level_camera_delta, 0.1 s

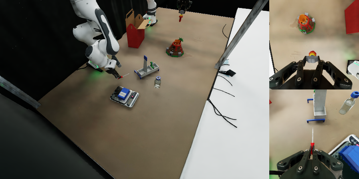R -175 713 685, 38 90 20, 46 1 -89, 8. L 452 473 1322, 0 100 0, -84 0 54, 49. Camera 771, -5 80 60, 100 6 0

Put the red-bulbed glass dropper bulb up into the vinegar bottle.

R514484496510510506492 L500500500500500500460
